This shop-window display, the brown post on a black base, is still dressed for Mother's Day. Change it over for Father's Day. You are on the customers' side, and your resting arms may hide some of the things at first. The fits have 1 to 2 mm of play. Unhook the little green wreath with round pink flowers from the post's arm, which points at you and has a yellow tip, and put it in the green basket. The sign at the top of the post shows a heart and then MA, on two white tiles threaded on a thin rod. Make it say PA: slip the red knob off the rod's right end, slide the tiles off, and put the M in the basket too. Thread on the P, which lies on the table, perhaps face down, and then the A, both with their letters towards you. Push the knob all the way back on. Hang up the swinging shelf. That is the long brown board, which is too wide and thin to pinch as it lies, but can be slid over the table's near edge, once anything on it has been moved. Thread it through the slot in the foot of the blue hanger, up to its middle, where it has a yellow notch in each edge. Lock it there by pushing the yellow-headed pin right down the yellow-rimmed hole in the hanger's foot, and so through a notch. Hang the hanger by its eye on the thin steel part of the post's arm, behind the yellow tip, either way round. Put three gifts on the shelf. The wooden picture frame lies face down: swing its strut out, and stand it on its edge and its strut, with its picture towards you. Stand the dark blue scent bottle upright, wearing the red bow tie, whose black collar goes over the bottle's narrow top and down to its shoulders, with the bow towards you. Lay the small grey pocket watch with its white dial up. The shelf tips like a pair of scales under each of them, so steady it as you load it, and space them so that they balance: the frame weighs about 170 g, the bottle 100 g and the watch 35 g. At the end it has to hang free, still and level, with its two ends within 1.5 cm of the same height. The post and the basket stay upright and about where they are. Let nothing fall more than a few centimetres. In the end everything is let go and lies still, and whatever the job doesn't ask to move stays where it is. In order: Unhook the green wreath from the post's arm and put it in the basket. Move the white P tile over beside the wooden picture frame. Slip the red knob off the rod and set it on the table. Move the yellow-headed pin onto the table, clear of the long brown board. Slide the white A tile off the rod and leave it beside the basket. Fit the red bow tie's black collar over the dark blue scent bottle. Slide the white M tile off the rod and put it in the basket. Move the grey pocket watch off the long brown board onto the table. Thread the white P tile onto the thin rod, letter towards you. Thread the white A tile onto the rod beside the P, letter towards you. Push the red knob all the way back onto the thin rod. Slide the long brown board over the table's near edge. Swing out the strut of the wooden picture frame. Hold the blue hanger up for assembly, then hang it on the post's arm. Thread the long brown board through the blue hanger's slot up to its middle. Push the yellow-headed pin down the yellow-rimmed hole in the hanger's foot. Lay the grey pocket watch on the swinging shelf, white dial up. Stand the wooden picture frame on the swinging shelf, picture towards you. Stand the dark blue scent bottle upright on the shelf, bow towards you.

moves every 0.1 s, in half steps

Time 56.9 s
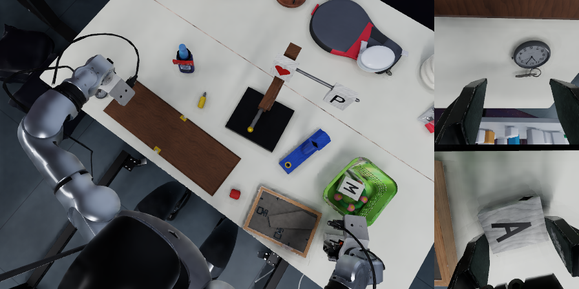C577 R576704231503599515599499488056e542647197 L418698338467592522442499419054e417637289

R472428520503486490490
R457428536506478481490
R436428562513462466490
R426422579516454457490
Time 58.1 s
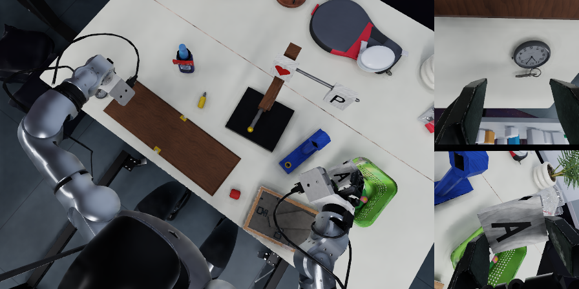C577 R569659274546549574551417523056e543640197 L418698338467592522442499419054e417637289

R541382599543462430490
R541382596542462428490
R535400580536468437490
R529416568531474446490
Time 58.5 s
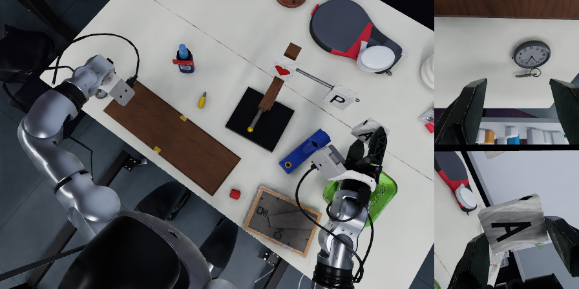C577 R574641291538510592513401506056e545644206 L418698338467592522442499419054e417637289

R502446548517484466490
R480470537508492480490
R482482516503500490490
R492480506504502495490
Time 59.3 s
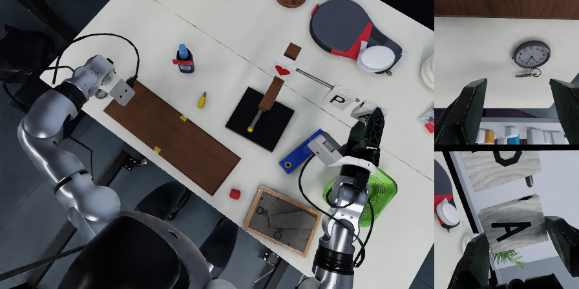C577 R572637298533501594501400501056e545645212 L418698338467592522442499419054e417637289

R500486497
R500488497
R500492497
R503496498
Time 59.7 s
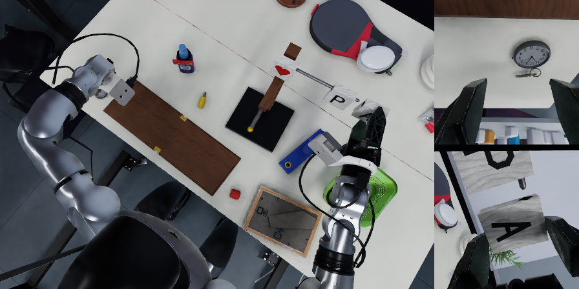C577 R572636298533500594501400500056e545645212 L418698338467592522442499419054e417637289

hold
hold
hold
R497500502500500500508
R492500506
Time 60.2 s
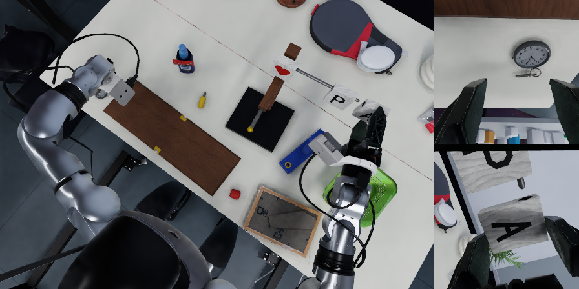C577 R572635298534500594501400500056e545645212 L418698338467592522442499419054e417637289

R489500508
R483502510
R481504511
R478504513
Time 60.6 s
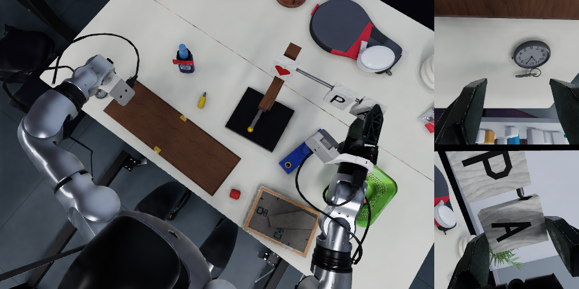C577 R570635299534500594501400500056e545645213 L418698338467592522442499419054e417637289

R474504516
R468504518
R463502521
R461500521
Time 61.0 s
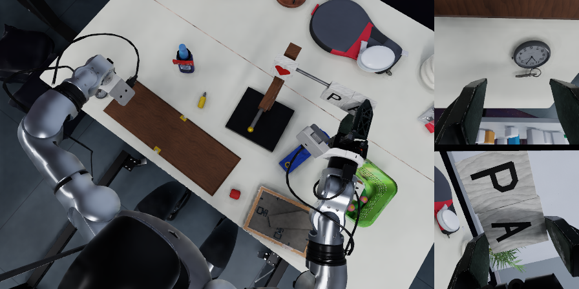C577 R566635301534501594501400500056e545646215 L418698338467592522442499419054e417637289

R465500520
R464500518
R462500519
R466500517
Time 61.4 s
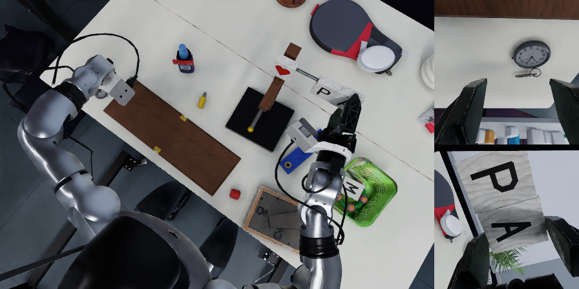C577 R561635304534501594501400500056e544647218 L418698338467592522442499419054e417637289

R467500519
R470500516
R480500510
R487500506
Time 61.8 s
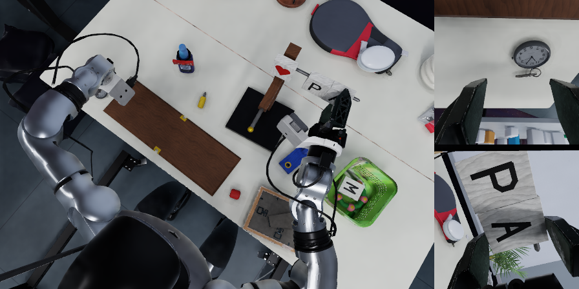C577 R557635306534501594501400500056e544648221 L418698338467592522442499419054e417637289

R491500504
R492500503
R492500503
R492500503
R492500503
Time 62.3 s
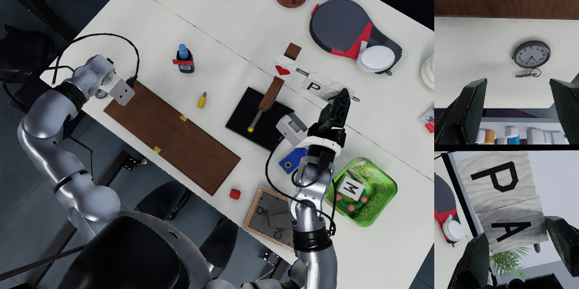C577 R557635306534501594501400500056e544648221 L418698338467592522442499419054e417637289

R494500502
hold
hold
hold
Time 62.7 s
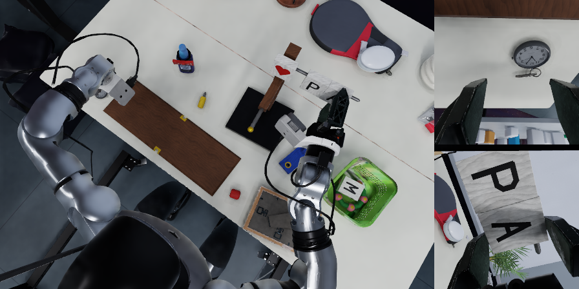C577 R556636306534501594501400500056e544648221 L418698338467592522442499419054e417637289

R500500500500500500516
R500500500500500500516
R503500500500500500510
hold
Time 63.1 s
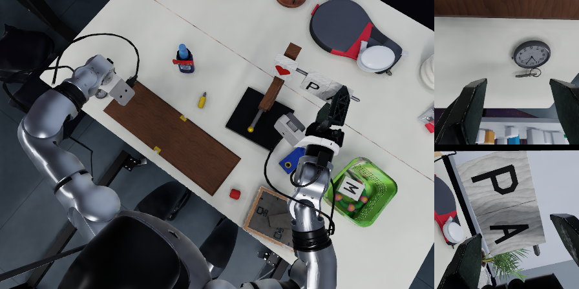C577 R556635307533500594500400500071e544648221 L418698338467592522442499419054e417637289

hold
R504502499
hold
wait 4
R490500473
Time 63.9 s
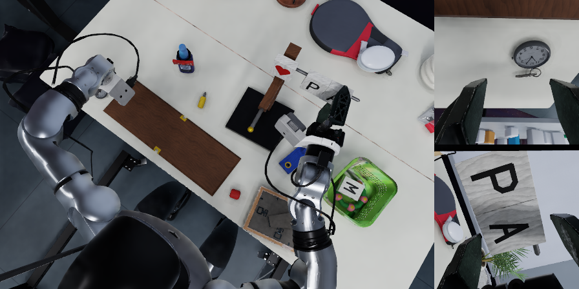C577 R556635306534500594500400500071e544648220 L418698338467592522442499419054e417637289

R482500447
R465514434491498504500
R456522438484494509500
R444556442465490523493
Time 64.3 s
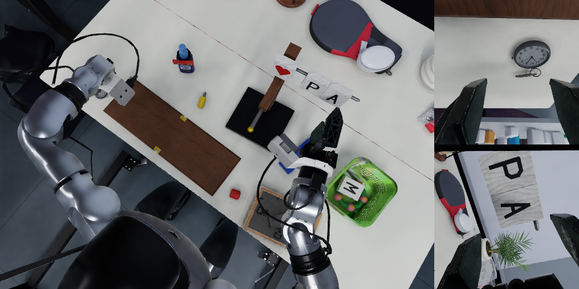C577 R551639295533508594504400508070e545647212 L418698338467592522442499419054e417637289

R434590442446488534493
R425612440431486542491
R424622439425484543494
R426626435422484546492
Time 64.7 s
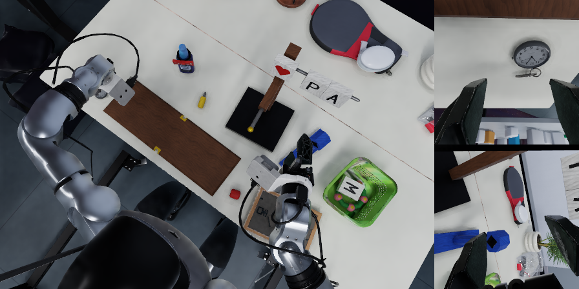C577 R539656285518550585523414545059e545646207 L418698338467592522442499419054e417637289

R426630430420486547494
R425630429420486547492
R423630427419486545494
R425626429421486544495
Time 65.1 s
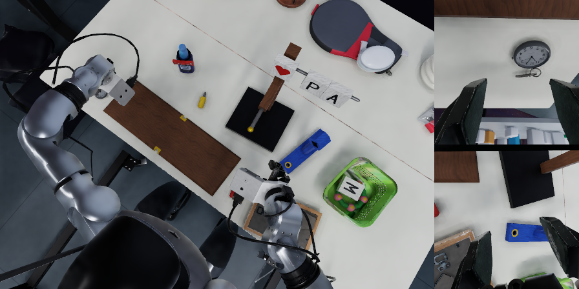C577 R526677273493584554536451579050e544648209 L418698338467592522442499419054e417637289

R428626426418486544500
R435612433427488539500
R443598440436488534500
R467560460461494521500
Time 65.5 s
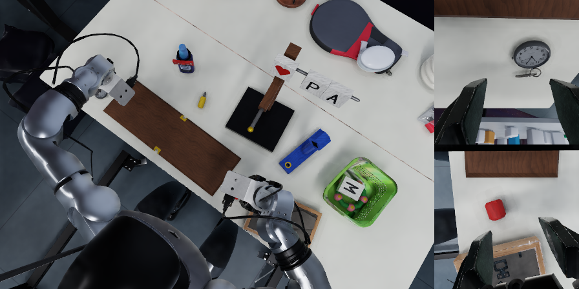C577 R515694264471594519537493593049e543653214 L418698338467592522442499419054e417637289

R486534473478498511500
R496512483491498504500
R496508488494498502500
R496508488
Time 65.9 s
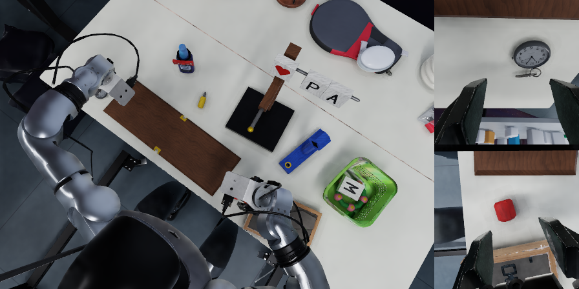C577 R515696263469594514536498593049e543654215 L418698338467592522442499419054e417637289

R496508488
R497506492
R497502495
hold
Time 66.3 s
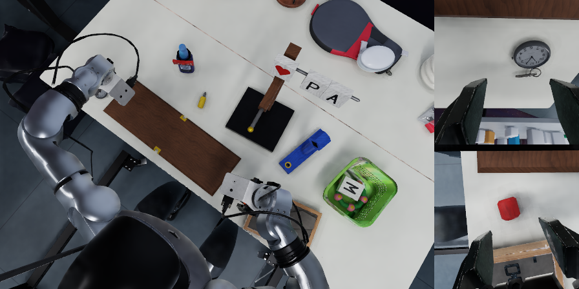C577 R514696262469594513536499593049e543654214 L418698338467592522442499419054e417637289

hold
hold
hold
R490526503
R479554505
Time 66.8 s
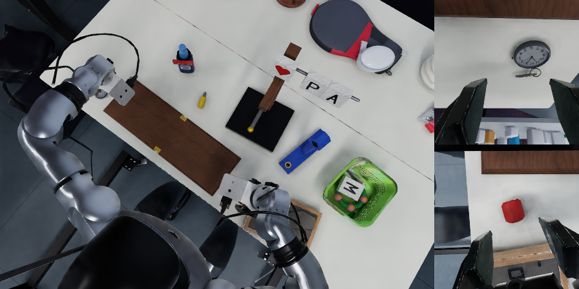C577 R512699261467594511535501594049e542655215 L418698338467592522442499419054e417637289

R480560507
R489550508
R497526507
R499512506
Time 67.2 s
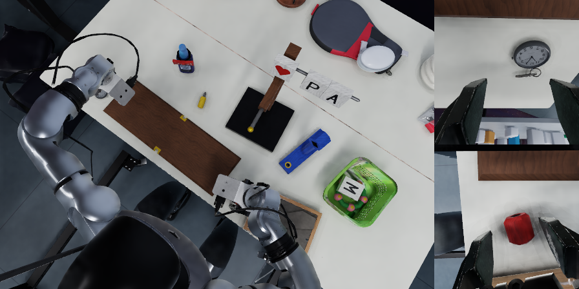C577 R510706262467594511536501593049e540660216 L418698338467592522442499419054e417637289

R502502503502500499460
R501502504502500499460
R502500503502500499465
R502500503502500499477
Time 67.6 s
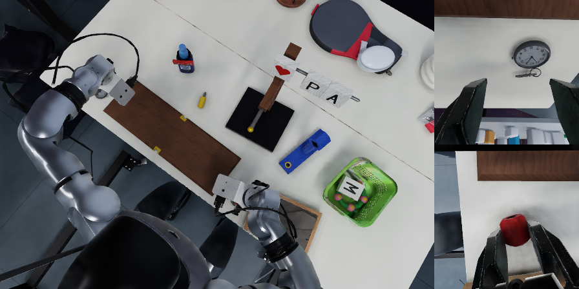C577 R510706262468594511536501593023e540660216 L418698338467592522442499419054e417637289

R502500503502500499477
R502500503502500499477
hold
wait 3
R503470500
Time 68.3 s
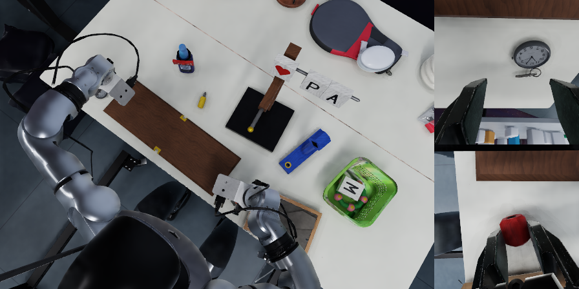C577 R510706262468594512536500593023e540659216 L418698338467592522442499419054e417637289

R505438504503500498490
R525412514520500493490
R545408525532502487490
R569402539548502481490
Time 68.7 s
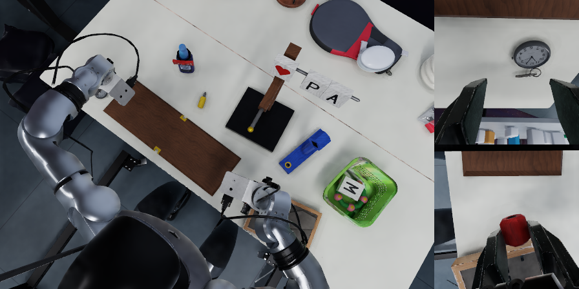C577 R518693266476594525537485592023e543653213 L418698338467592522442499419054e417637289

R580394551557500477490
R592388557566502472490
R591390555566502472490
R594390556566502472490
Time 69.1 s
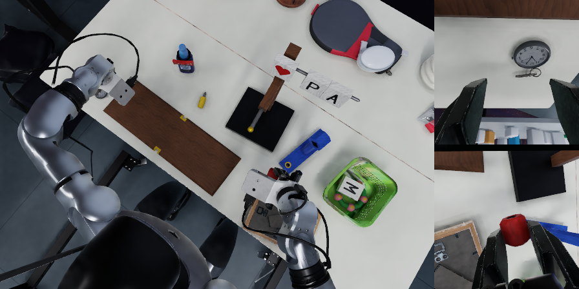C577 R533676275491581558534448578023e544647205 L418698338467592522442499419054e417637289

R596386559568502471490
R601384558567504470490
R604386553566506468490
R605386551564506469490
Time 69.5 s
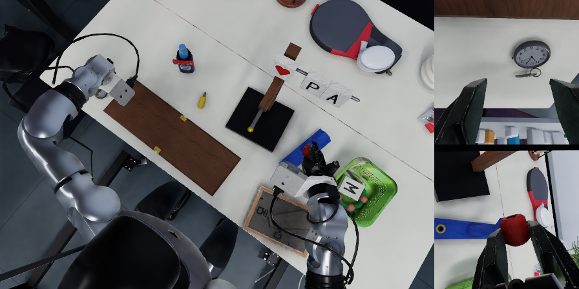C577 R551657286505553585523417550023e544646204 L418698338467592522442499419054e417637289

R602384550566504468490
R602388547564506469490
R599394542561506471490
R580414534550506477490
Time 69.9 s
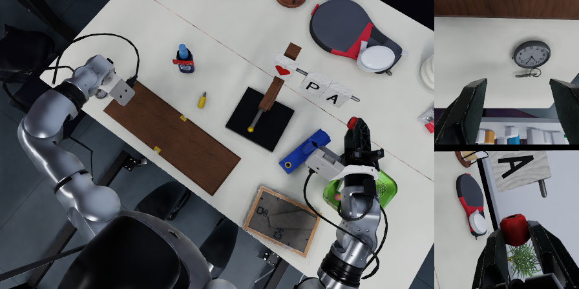C577 R568638295514515598507401514023e545647212 L418698338467592522442499419054e417637289

R561436527539504482490
R517468524522502489490
R489484523511502495490
R480488514
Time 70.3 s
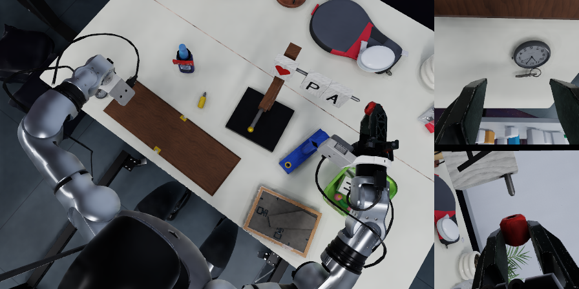C577 R571633300516501599500400501023e544646218 L418698338467592522442499419054e417637289

R486488508
R496492501
R496492501
R496492501
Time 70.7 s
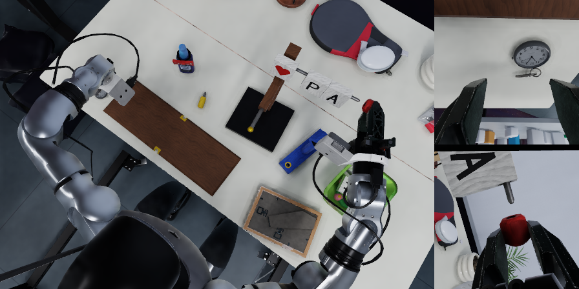C577 R570632301516500599500400500024e544647218 L418698338467592522442499419054e417637289

R497492500
R497494500
R497494500
R497494500
R499496498
hold
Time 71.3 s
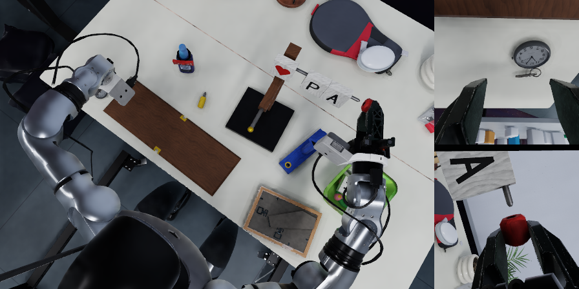C577 R570632301516500599500400500024e544647218 L418698338467592522442499419054e417637289

hold
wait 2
R497498502
R493498507
R488498511
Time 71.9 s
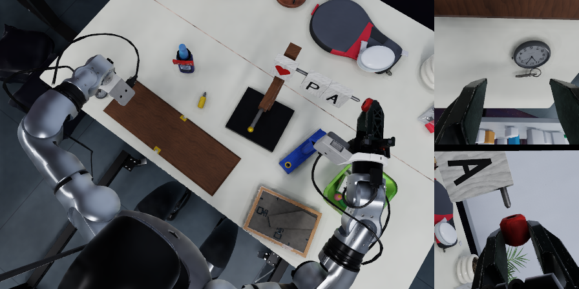C577 R569631301516499599500400499024e544647218 L418698338467592522442499419054e417637289

R484500512
R481502511
R479504512
R476508515
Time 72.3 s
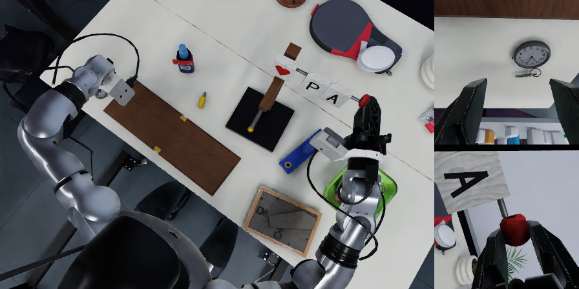C577 R568630302518499598501400499024e544647219 L418698338467592522442499419054e417637289

R471508518
R472510515
R472510513496492498490
R474510511496490498490
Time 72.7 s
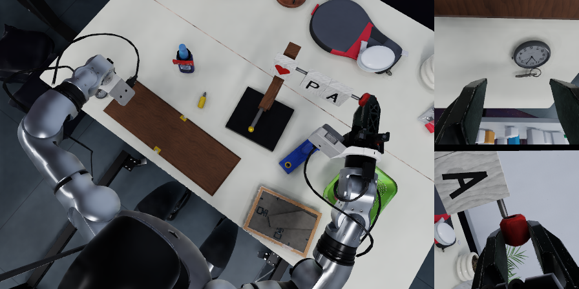C577 R568630303521499598501400499024e544648219 L418698338467592522442499419054e417637289

R474510511496490498490
R474508511498490497490
R474508511498490497490
R474508511498490497490
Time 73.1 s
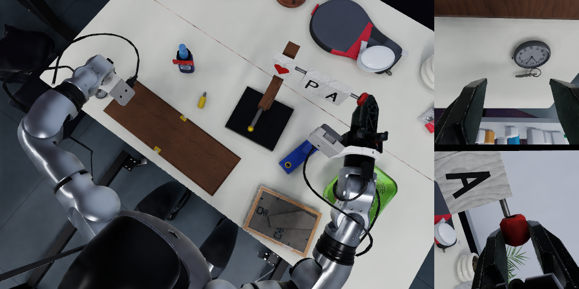C577 R565631304518500598500400500024e544648219 L418698338467592522442499419054e417637289

R479506508499492498490
R509500496
R508498497
R508498497
R508500497
R508498497
R508498497
R506500498
R506500498
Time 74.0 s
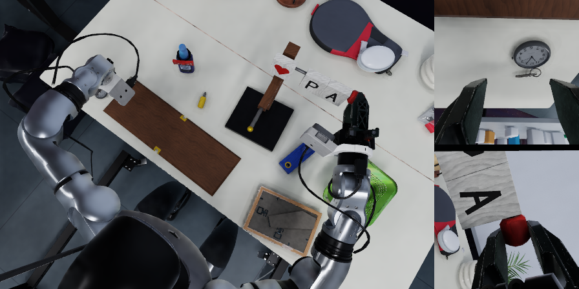C577 R563631305515500599500400500024e544648220 L418698338467592522442499419054e417637289

R506500498
R503500498
R503500498
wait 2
R502500499500500500516
R502500499500500500516
R502500499500500500513
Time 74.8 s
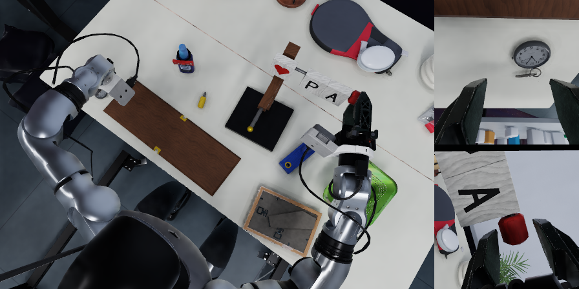C577 R564631304516500599500400500037e544648219 L418698338467592522442499419054e417637289

hold
hold
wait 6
R496500481 L531500485493500493500
R494500460 L564502469484500487500
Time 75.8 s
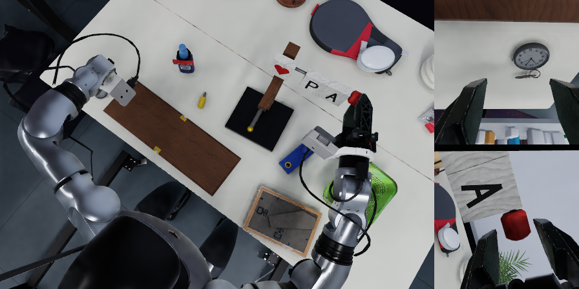C577 R564632302516500599500400500038e544649217 L421698337468593520441498419054e417637289

R490496441 L598504452476498480500
R484488436 L614504446472498478500
R483486458 L617502441471496476508
R486486483 L619502440471496476508
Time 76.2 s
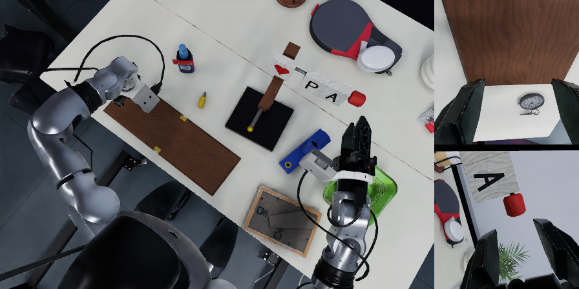C577 R563632293516500599500400500038e544649208 L440698328480598504441491419059e421639292

R494490499 L619502440471496476509
L622500440471498476505
L619498440471498476506
L617498441471498476500
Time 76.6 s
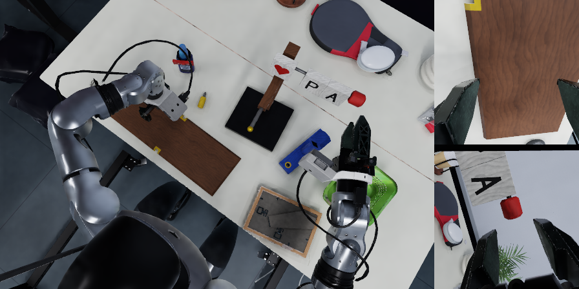C577 R562632293516500599500400500038e544649208 L460699317493599487441485421068e428642295

L600496451475496479500
L586496458479496481500
L551494478489496488500
L525492490495498493500e512492503
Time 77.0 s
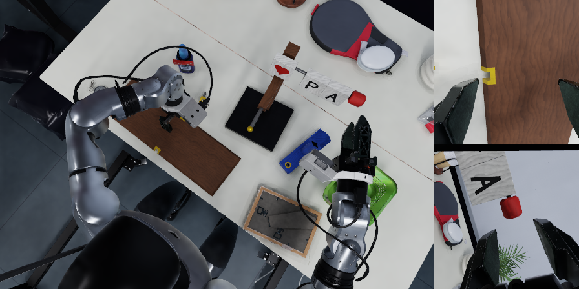C577 R562632293516500599500400500038e544649208 L473699311501597476440481422069e435644297

L509492499e504488502
L505496497
L504500495
L506498498
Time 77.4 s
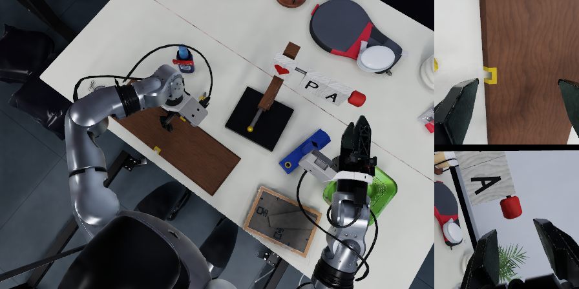C577 R562632293516500599500400500038e544649208 L473699311502597476441481421069e435643297

L504498499
L504498499
hold
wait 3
L500522500
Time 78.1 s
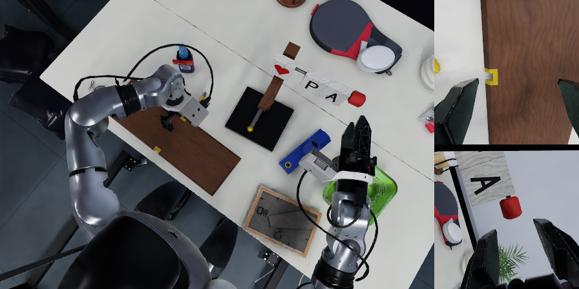C577 R562631293516500599500400500038e544649208 L474699311503597475440482422069e435643297

L499546498
L499546498
L496534501
L493520500
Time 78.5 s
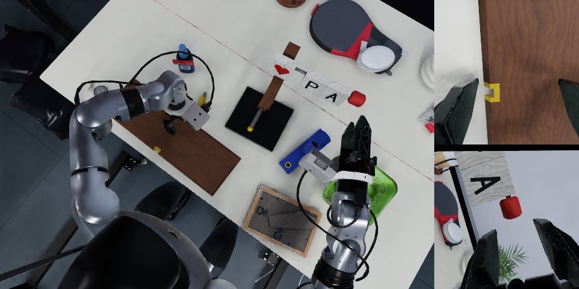C577 R562631293516500599500400500038e544649208 L474705310503597475440482422069e436646297

L489518495
L480512482
L469510470
L463508455
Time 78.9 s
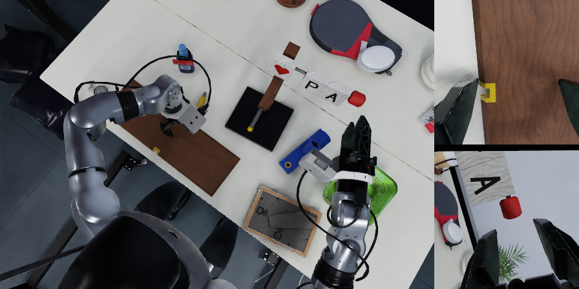C577 R562631293516500599500400500038e544649208 L472706308505597478440485421069e432646296

L461508449496500505500
L464508447495502503500
L466508446495502503500
L465508444493500505500
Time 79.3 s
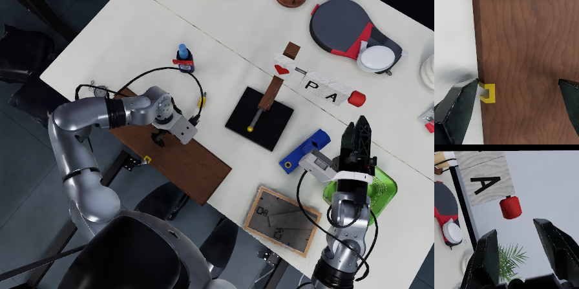C577 R562631293516500599500400500038e544649208 L467706302504598479440486421070e426644294

L462508443493500505500
L471502456493500505500
L481498470493502505500
L488498484495500503500
